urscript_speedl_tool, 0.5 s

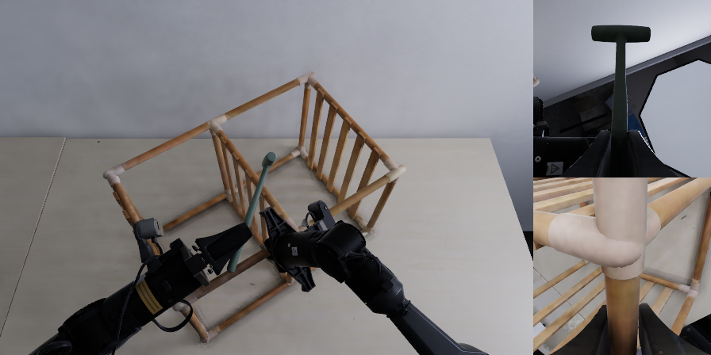R -4 730 282, -46 83 31, 47 53 -71, 17. L -44 517 224, 82 -9 57, 14 -93 -35, 12. Camera 1056, -1 85 52, 100 1 0

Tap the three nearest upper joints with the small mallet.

speedl(in_tool([0.118, 0.042, -0.038, -0.07, 0.34, -0.54]), a=5) # right
rq_move(255) # right
speedl(in_tool([0.000, 0.000, 0.000, 0.00, 0.00, 0.00]), a=5) # left
rq_move(255) # left
